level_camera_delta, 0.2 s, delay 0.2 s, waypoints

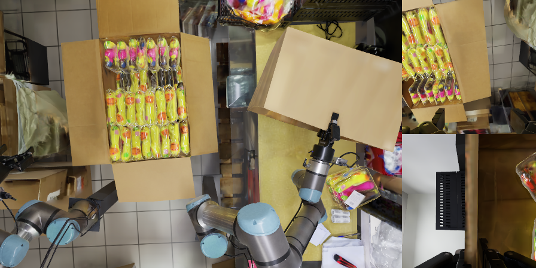R 482 996 20, 26 -2 97, -1 100 3, 14. L -629 922 -88, 3 87 49, -100 -1 9, 88. Camera 1491, -1 100 -4, 100 1 0

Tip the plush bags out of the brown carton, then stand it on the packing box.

R508525501535493491486
